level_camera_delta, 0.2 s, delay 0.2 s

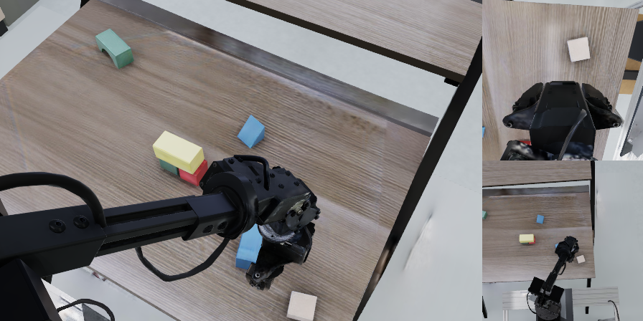R 36 537 206, 0 100 0, -44 0 -90, 55. Camera 592, 0 85 53, 100 0 0

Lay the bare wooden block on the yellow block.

R505507494500500500501
